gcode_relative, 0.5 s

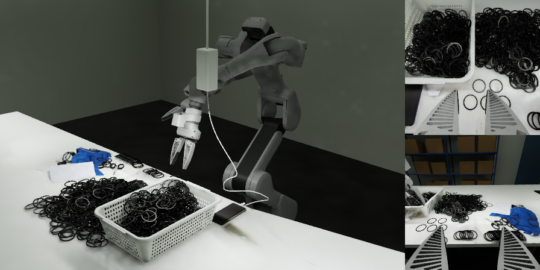R 335 -260 217, 92 0 -38, -1 -100 -2, 119. L 588 34 156, 42 2 -91, 0 -100 -2, 61. Camera 1743 1194 879, -70 -62 -34, -66 75 0

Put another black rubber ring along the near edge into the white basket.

T2 G91 G1 X-35.6 Y-46.1 Z-34.4 A-0.2 B5.5 C-3.1 S62.3
